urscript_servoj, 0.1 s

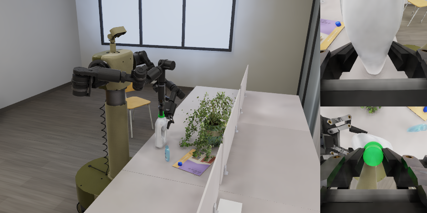R joints -10 114 27 -53 63 108 58, 334 25 254, 0 0 -100, 22 -98 0, 31. L joints -107 -62 144 -98 106 -48 -122, 334 67 128, 0 -81 -59, -100 1 0, 53. Camera 941 -1679 958, -32 88 -34, 94 34 0
servoj([-0.1777, 1.9978, 0.4641, -0.9219, 1.0943, 1.8835, 1.0078]) # right
rq_move(154) # right
servoj([-1.8759, -1.0736, 2.5161, -1.7063, 1.8465, -0.8396, -2.1232]) # left
rq_move(81) # left

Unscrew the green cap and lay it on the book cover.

servoj([-0.1572, 1.9954, 0.4407, -0.9175, 1.1301, 1.8701, 0.6317]) # right
rq_move(255) # right
servoj([-1.8758, -1.0736, 2.5161, -1.7064, 1.8463, -0.8398, -2.1219]) # left
rq_move(209) # left
